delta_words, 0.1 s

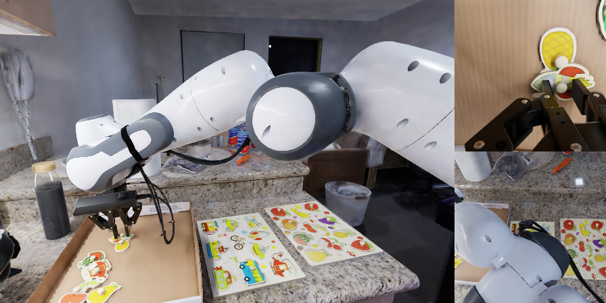R -312 390 571, -1 99 14, -96 3 -28, 27. Camera 413, 0 25 97, 100 0 0

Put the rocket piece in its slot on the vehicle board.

R right 2 up 1 near 1 tipaway 0 open 1
